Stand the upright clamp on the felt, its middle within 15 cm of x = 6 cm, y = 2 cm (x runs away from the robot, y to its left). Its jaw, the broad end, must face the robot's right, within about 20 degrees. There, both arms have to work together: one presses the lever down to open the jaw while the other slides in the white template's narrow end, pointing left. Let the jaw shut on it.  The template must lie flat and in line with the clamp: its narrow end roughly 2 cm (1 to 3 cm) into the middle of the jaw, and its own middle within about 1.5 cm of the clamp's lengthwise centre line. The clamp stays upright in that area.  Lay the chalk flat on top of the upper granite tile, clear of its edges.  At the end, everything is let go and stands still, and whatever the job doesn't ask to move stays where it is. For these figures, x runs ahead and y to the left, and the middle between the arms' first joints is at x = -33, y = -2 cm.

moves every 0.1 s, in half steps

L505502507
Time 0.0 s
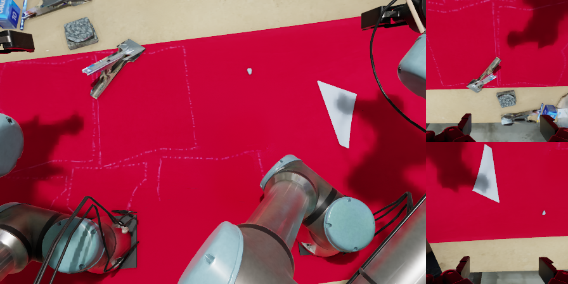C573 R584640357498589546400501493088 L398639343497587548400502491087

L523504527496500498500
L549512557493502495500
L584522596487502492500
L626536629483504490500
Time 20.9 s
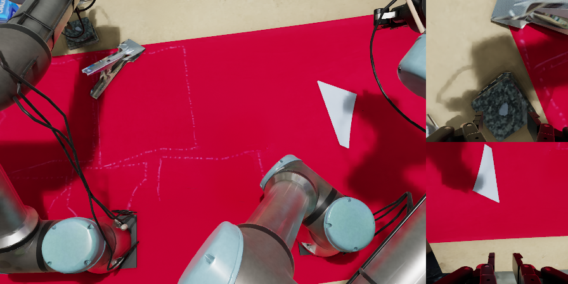C573 R584640357498589546400501493026 L384721423500600498477498403060

L545478478494460503500
L554474473493452505500
L561472468491446507500
L565468462491440509500
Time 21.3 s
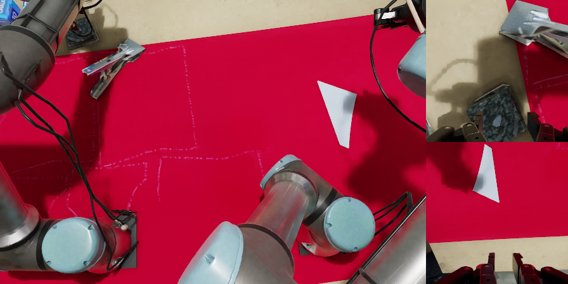C573 R584640357498589546400501493026 L390719420498600495495495400060

L570466457491436511500
L573464453490432513500
L575464449490428513500
L575462447492426515500
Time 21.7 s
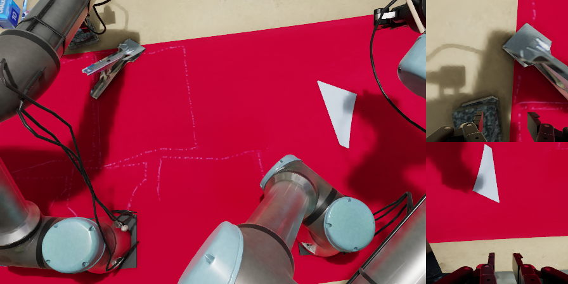C573 R584640357498589546400501493026 L399715415496599489523491403060

L574462445492426517500
L572462443493426519500
L568462442493428519500
L564464444495430522500
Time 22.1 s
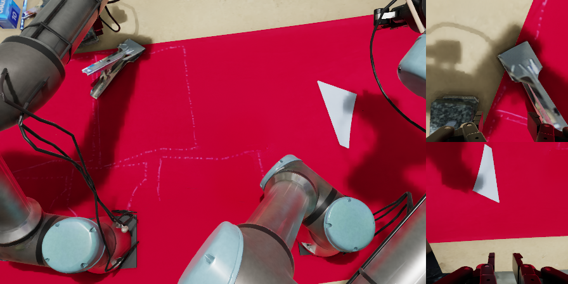C573 R584640357498589546400501493026 L408711408493598484552490415060

L560466445497434520500
L553468448497438520500
L547470452499444520500
L540472457500452518500
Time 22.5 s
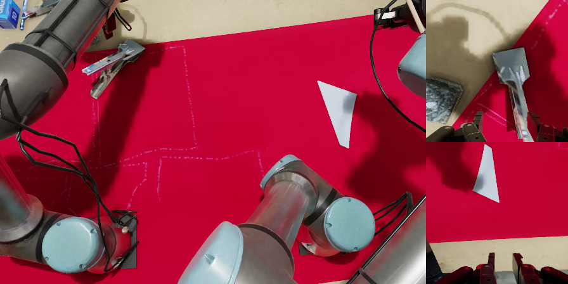C573 R584640357498589546400501493026 L414708402489597480573495432060

L533476464500458516500
L526480471500466512500
L519484478501476508500
L512488485501484506500
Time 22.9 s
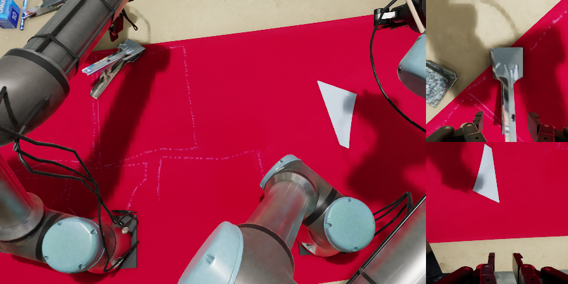C573 R584640357498589546400501493026 L418706398487597478583499444060

L507492491499492504500
L502494496
L502494498
L500494500
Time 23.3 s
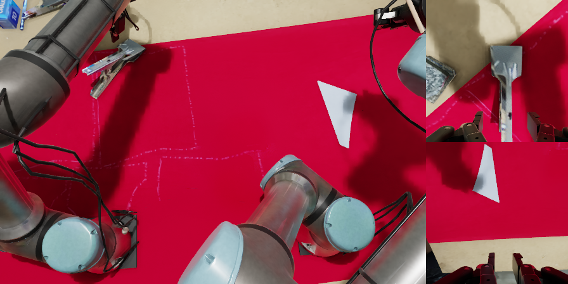C573 R584640357498589546400501493026 L418705397486596477584500446060

L502496502
L500496502
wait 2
L500520498
L497574492
L495640479
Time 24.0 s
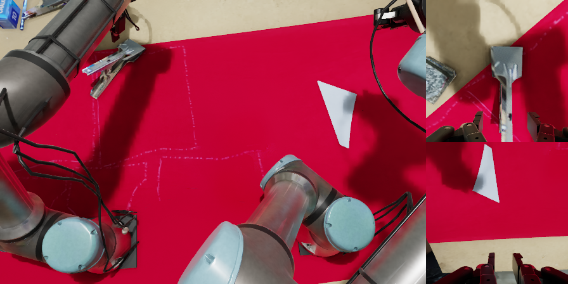C573 R584640357498589546400501493026 L418707397486597478584500446060

L491698461
L487720446
L487694444
L490640454
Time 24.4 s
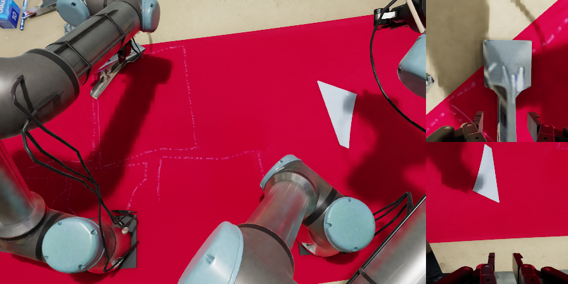C573 R584640357498589546400501493026 L417730393486597478584500446060

L492586469
L496548481
L497526490
L499514494
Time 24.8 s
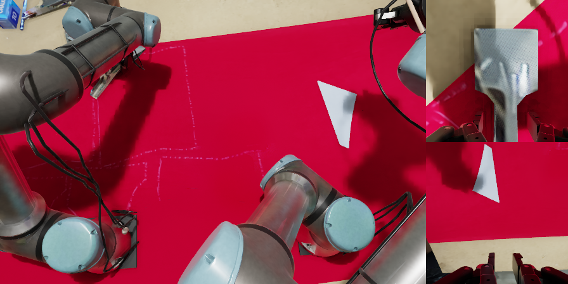C573 R584640357498589546400501493026 L417738390486597478584500446060

L499510496
L499506496
L500504498
hold
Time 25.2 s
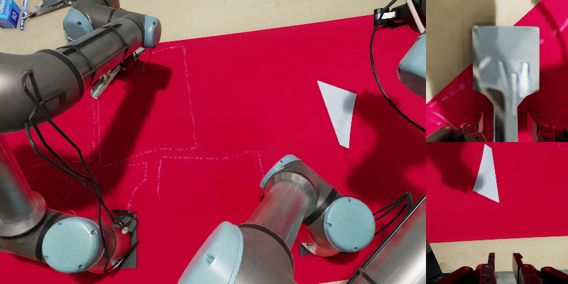C573 R584640357498589546400501493026 L416739389486596478584500446060

hold
hold
hold
L500498500500502500460
L500498500502502500460
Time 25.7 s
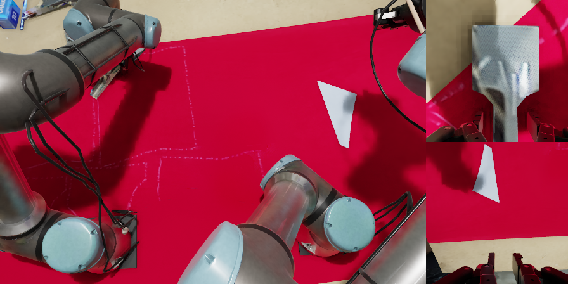C573 R584640357498589546400501493026 L416739389486596478584500446060

L500498500502502500460
hold
L500496500500500500460
L500496500500500498467
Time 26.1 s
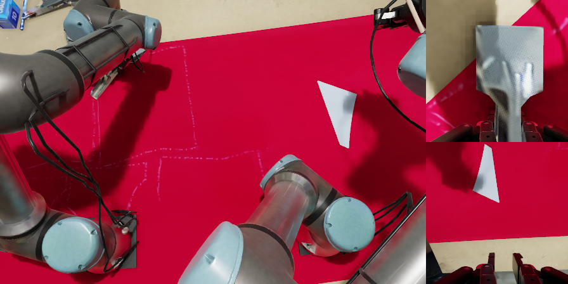C573 R584640357498589546400501493026 L416739389485596478584500445029

L500498500500500500472
L500498500500500500472
L500498502500500500472
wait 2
L500470502
L498440500
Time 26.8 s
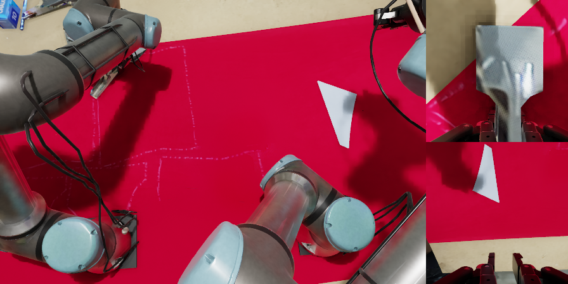C573 R584640357498589546400501493026 L417738389486596478584500445029

L498412500
L498394500
L500414500
L500440500
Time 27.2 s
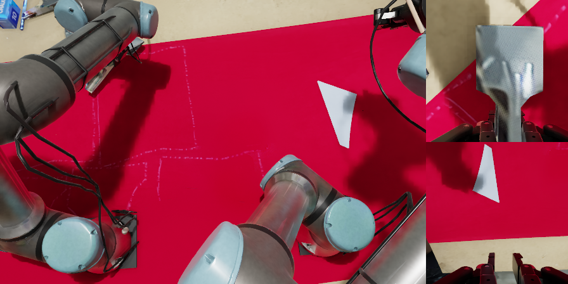C573 R584640357498589546400501493026 L416727390486596478584500445029

L500466500
L500482500
L500492500
hold
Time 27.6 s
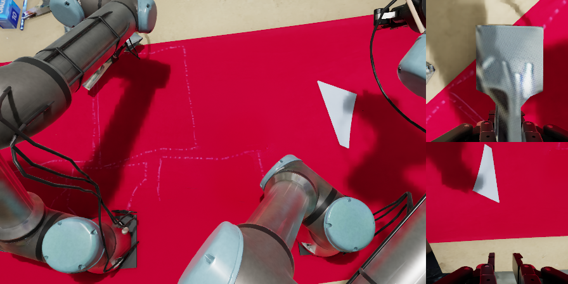C573 R584640357498589546400501493026 L416723389486596478584500445029

L500506500
L500508500
L500508500
L500508500
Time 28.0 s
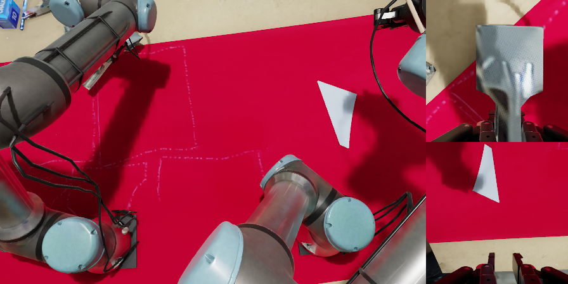C573 R584640357498589546400501493026 L417723390486597478584500445029

L500508498
L514508498500502500490
L555510493500512500490
L617514487500528500490
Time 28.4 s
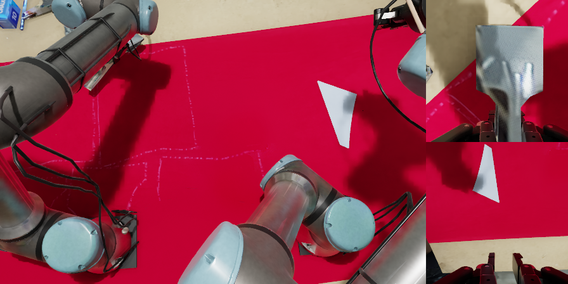C573 R584640357498589546400501493026 L419724389485597479583500444029

L687522472500546500490
L753528448500564500490
L714522453500554500490
L745526427500564500490
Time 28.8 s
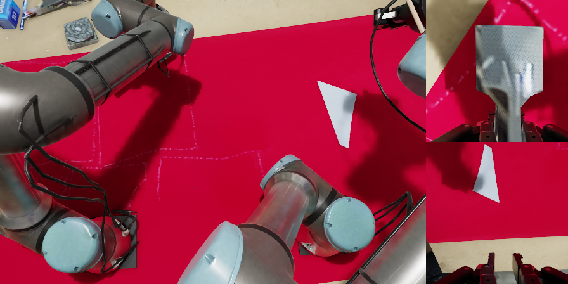C573 R584640357498589546400501493026 L443728385481596482569500428029

L767528398500572500490
L717522411500558500490
L737524382500566498490
L741526356500570498490
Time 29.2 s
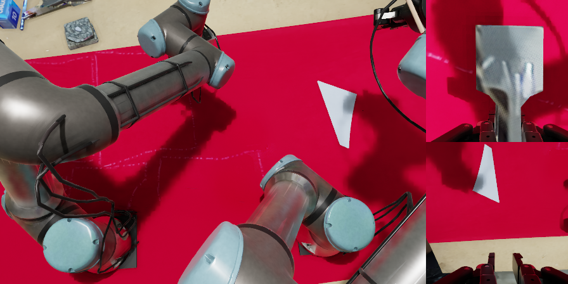C573 R584640357498589546400501493026 L472731374477596487548500412029

L689520379500558498490
L692522360500562500490
L674520355500560500490
L658518357500556500490
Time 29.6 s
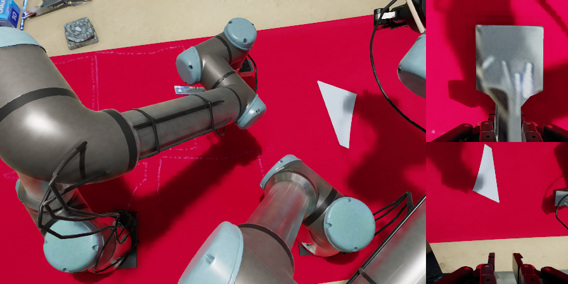C573 R584640357498589546400501493026 L496735357474596493523500403029

L625514379500546500490
L584508416500530498490
L549502448500518498490
L526498473500510498490
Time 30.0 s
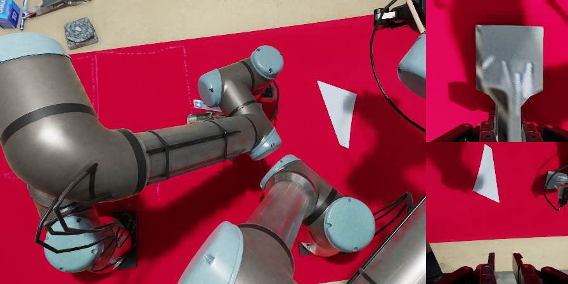C573 R584640357498589546400501493026 L507737346474596497509500400028

L514496488
L509494495
L504494497
L504494499
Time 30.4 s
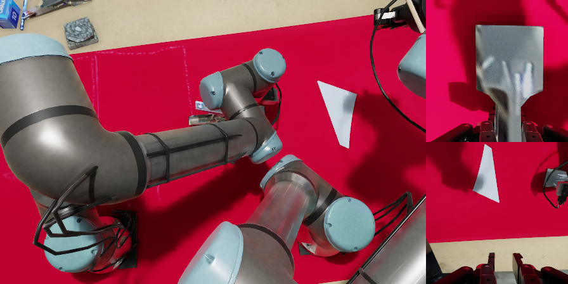C573 R584640357498589546400501493026 L509737345474597498507500400028

L502496500
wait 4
L500502500
L500504500
L498506500
L498508500
L498510500
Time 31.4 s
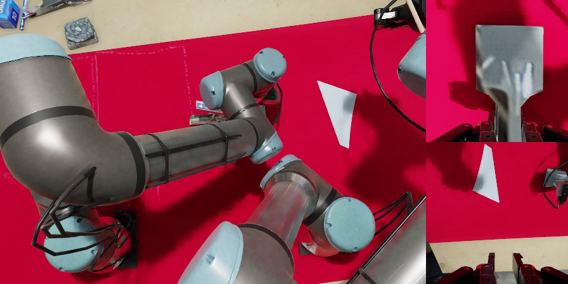C573 R584640357498589546400501493026 L509736345475597498507500400028

L498512500
L498514500
L498514500
L498512500
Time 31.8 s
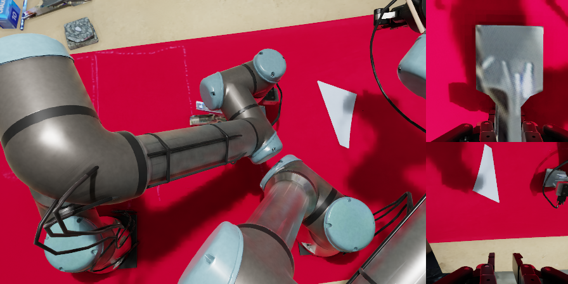C573 R584640357498589546400501493026 L509737345475597498507500400028

L498512500
L496510498
L496510498
L496510498
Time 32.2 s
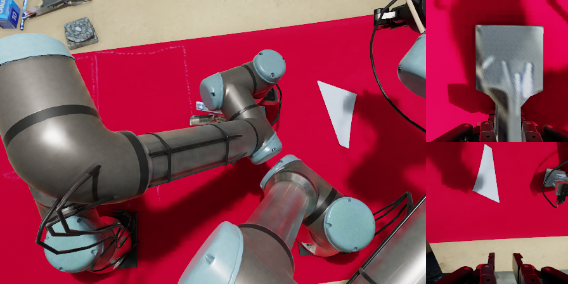C573 R584640357498589546400501493026 L509738345475597498507500400028

L498510498
L498510498
L498510500
L498510500
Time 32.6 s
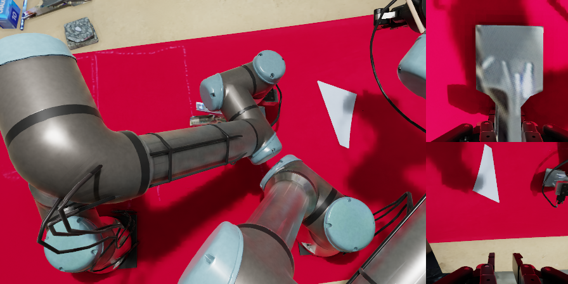C573 R584640357498589546400501493026 L509738345475597498507500400028

L498510498
L496510498
L496510498
L500500500
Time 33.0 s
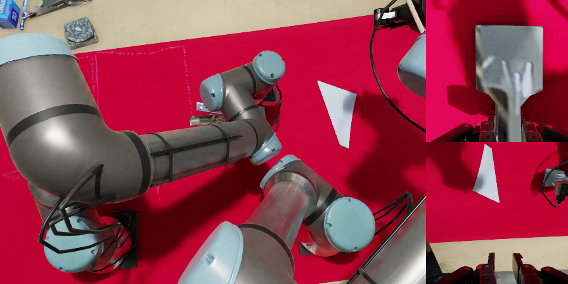C573 R584640357498589546400501493026 L509739345475597498507500400029

hold
hold
hold
hold
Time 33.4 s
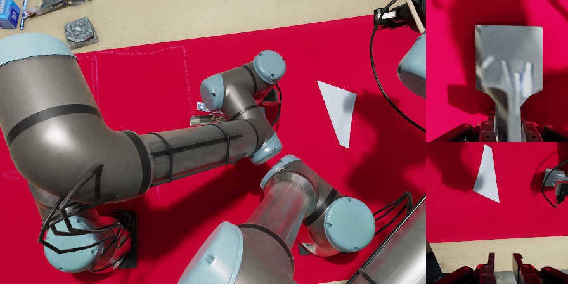C573 R584640357498589546400501493026 L509738345475597498507500400029

L500500500500500500522
L500496500500500500522
L496474499500500498522
L494452499501500496522
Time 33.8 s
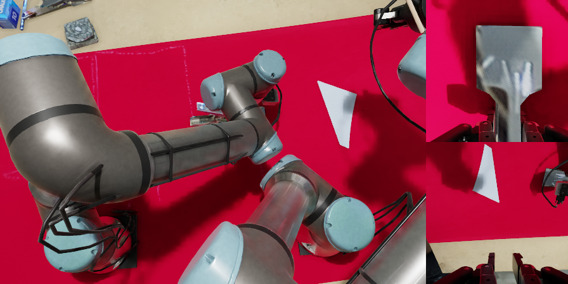C573 R584640357498589546400501493026 L509738345474597498507500400039

L480414497501500490520
L468386498502500484500
L450366496503500474500
L434356493502500468500
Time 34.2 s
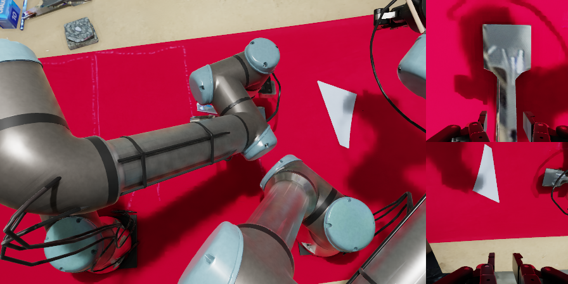C573 R584640357498589546400501493026 L506725345481598499507500400050

L424360492503500462500
L416368491503500458500
L434404493502500468500
L452438494503500478500
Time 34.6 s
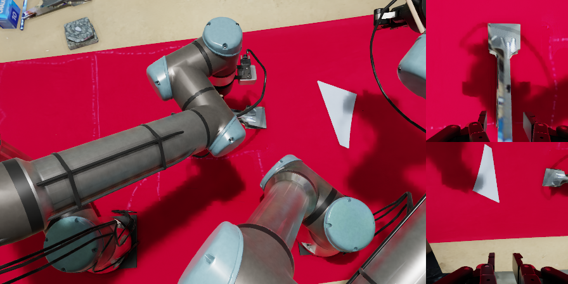C573 R584640357498589546400501493026 L497710344496600499507500400051

L472466496502500486500
L486484498501500494500
L492494499
L496498499
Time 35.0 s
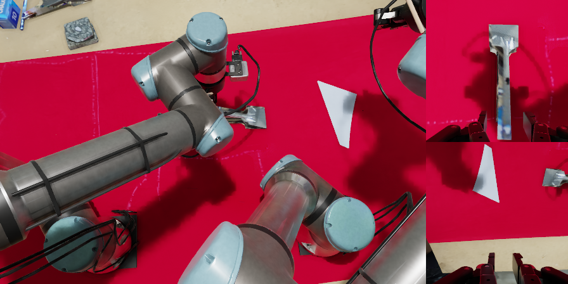C573 R584640357498589546400501493026 L495707344500600500507500400051

hold
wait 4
R510524503496500499500
R531588508486498498500
R558682507472494496500
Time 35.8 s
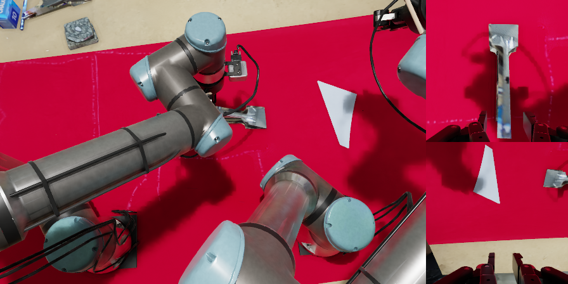C573 R585644358498589545400501493026 L494707344500600500507500400051

R573784495456490494500
R560750492462492495500
R551806464452488494500
R531728464464490495500
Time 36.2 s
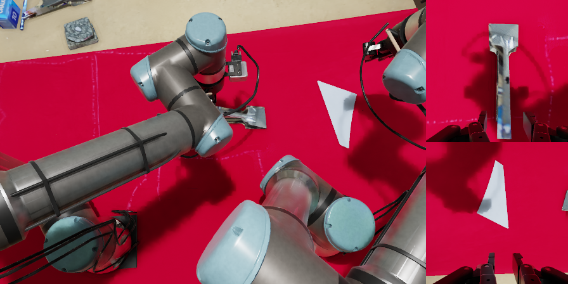C573 R593675357499596529401502489026 L495707344500600500507500400051

R519770434456486494500
R509702443466488496500
R497730415460486497500
R487724399460486497500
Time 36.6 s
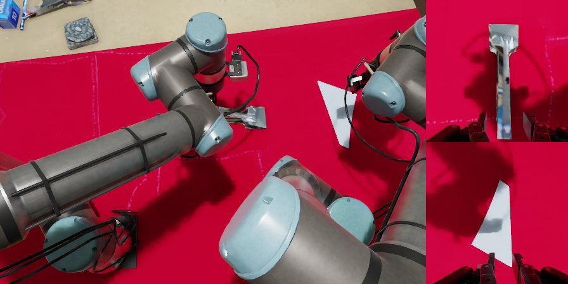C573 R595703350499599513401502484026 L495707344500600500507500400051

R482694403464486497500
R484640423474490499500
R488586450484494498500
R494544471492496499500
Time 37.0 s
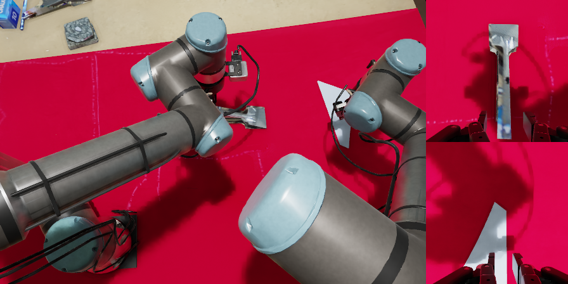C573 R593722340500600501402500479026 L495707344500600500507500400051

R496522485
R499510494
R498506498
hold
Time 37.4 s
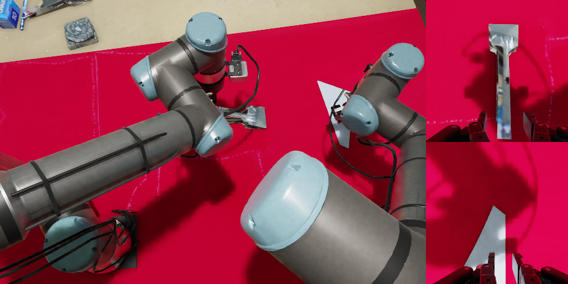C573 R593724339500600500402500479026 L495707344500600500507500400051

hold
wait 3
R502514502
R502552502
R500586500
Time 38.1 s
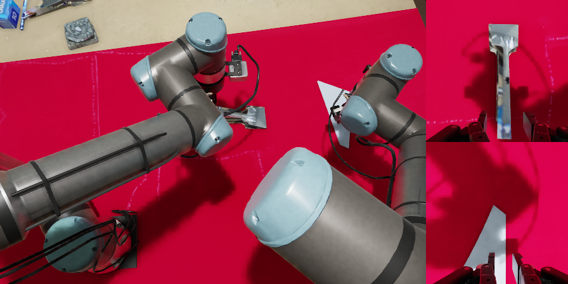C573 R593727339500600500402500479026 L495707344500600500507500400051

R498596498
R499578496
R499552496
R498528498
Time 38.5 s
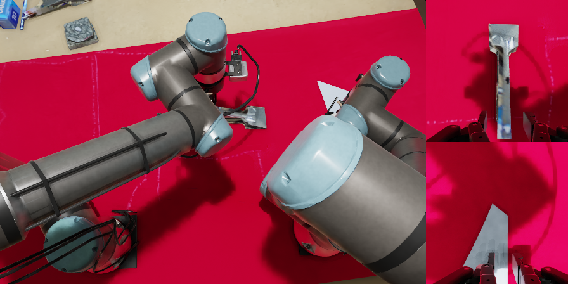C573 R593736339500600500402500478026 L495707344500600500507500400051

R498514498
R500506498
hold
hold
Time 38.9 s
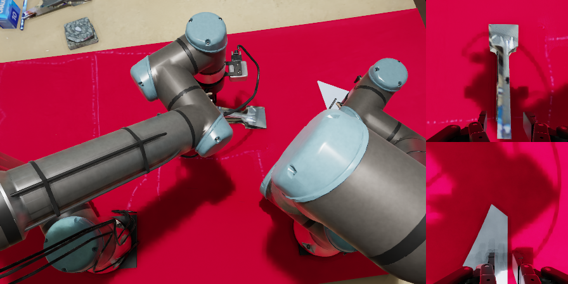C573 R593738339500600500402500479026 L495707344500600500507500400051

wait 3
R500500502
R500502502
R500504502
R500506502
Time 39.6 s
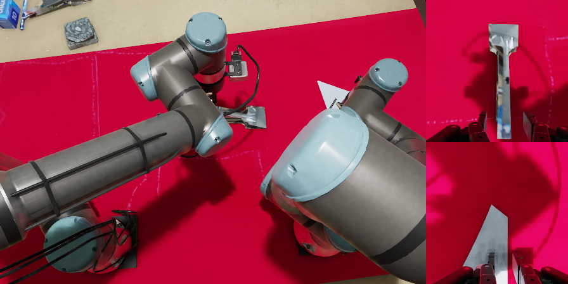C573 R593738338500600500402500479026 L495707344500600500507500400051

R500506502
R500506502
R498508500
R498508500
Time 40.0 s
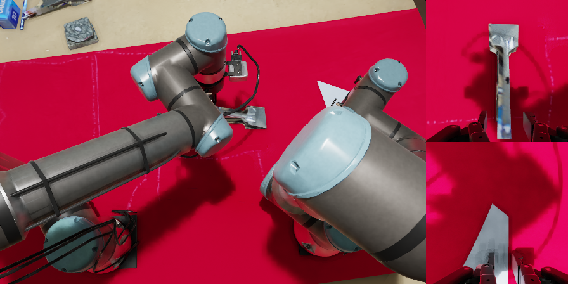C573 R593738339500600500402500479026 L495707344500600500507500400051

R498508500
R498506500
R498506500
R498506500
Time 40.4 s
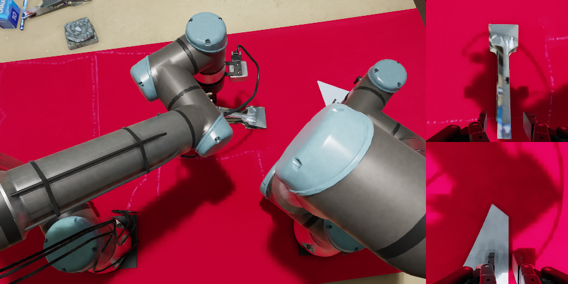C573 R593739339500600500402500479026 L495707344500600500507500400051

R498506500
R500506500
R500506500
R500506500
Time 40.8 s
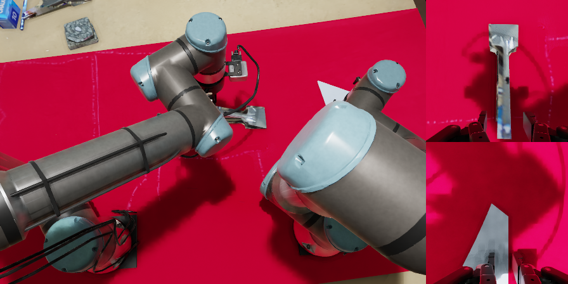C573 R593740339500600500402500479026 L495707344500600500507500400051

R500500500
hold
R498498498
R498496498
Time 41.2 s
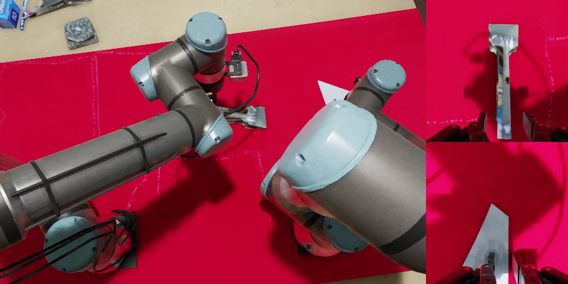C573 R593740339500600500402500479027 L495707344500600500507500400051

R500494500
R500492500
R502492502
R502492502
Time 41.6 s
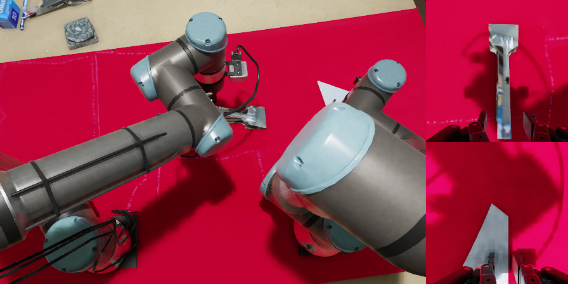C573 R593739339500600500402500479027 L495707344500600500507500400051

R502494502
R502496502
R500500500
R500502500
R500502498
R500502498
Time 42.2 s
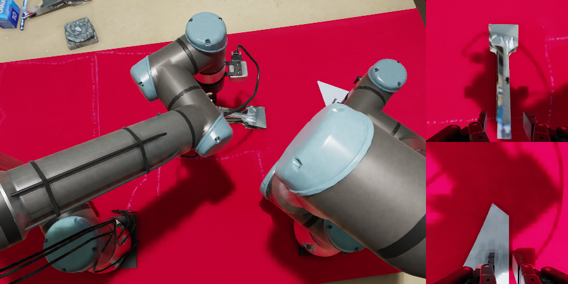C573 R593739339500600500402500479027 L495707344500600500507500400051

R498504498
hold
hold
hold
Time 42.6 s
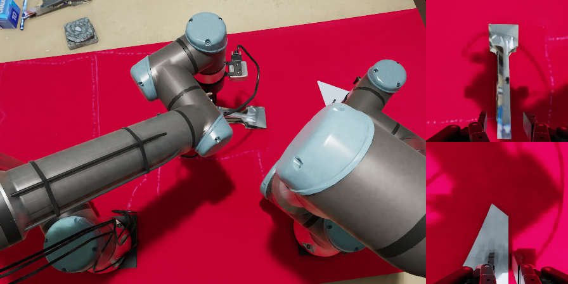C573 R593739339500600500402500479027 L495707344500600500507500400051

hold
R500500500500500500473 L500500500500500500460
R500498500500500500473 L500500500500500500460
R500498500500500500473 L500500500500500500460
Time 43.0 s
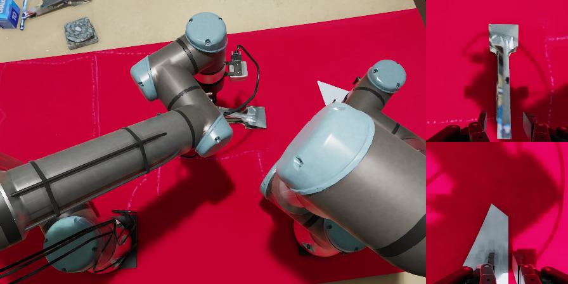C573 R593739339500600500402500479021 L495707344500600500507500400045

hold
R500498500500500500485 L500500500500500500462
R500498500500500500492 L500500500500500500477
R502500500500500500492 L500500500500500500490
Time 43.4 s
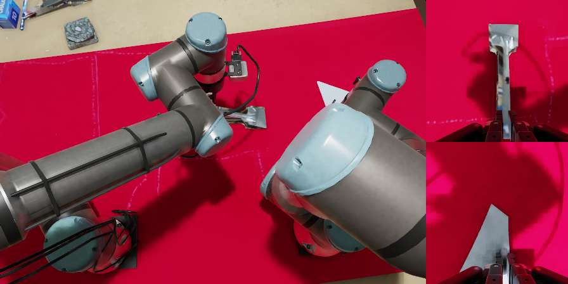C573 R592739338500600500402500479009 L495707344500600500507500400007

R502500502500500500492 L500500500500500500490
hold
hold
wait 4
R500474500
